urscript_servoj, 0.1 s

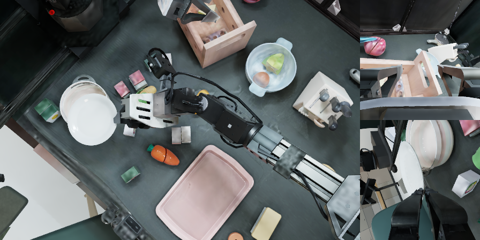R joints 0 40 -16 69 36 2, -138 178 107, -56 62 -54, 35 -42 -84, 1. L joints 23 -29 69 -33 -19 -6, 162 177 162, 50 -76 -41, -57 -65 51, 63. Camera -107 17 731, 9 9 -99, 66 -75 -1
servoj([0.0063, 0.6934, -0.2729, 1.1985, 0.6237, 0.0413]) # right
rq_move(249) # right
servoj([0.4029, -0.5088, 1.2094, -0.5838, -0.3301, -0.0997]) # left
rq_move(0) # left

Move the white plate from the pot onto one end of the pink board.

servoj([-0.0238, 0.5841, -0.1091, 1.2792, 0.7101, -0.1415]) # right
rq_move(255) # right
